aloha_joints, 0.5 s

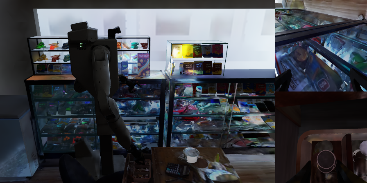R joints -6 -59 75 76 -90 17 -15, 303 -446 -474, 58 -4 -81, -20 -98 -9, 37. L joints -39 -3 6 -136 -89 -7 48, 352 248 -100, 75 1 -66, -66 1 -75, 89. Camera 62 -1807 640, 13 93 -34, 99 -14 0
[-0.680, -0.058, 0.108, -2.376, -1.546, -0.115, 0.835, 0.99, -0.103, -1.028, 1.307, 1.322, -1.574, 0.300, -0.266, 0.42]

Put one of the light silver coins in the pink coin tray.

[-0.682, -0.056, 0.113, -2.377, -1.541, -0.117, 0.833, 0.99, -0.099, -1.197, 1.303, 1.584, -1.578, 0.294, -0.369, 0.42]
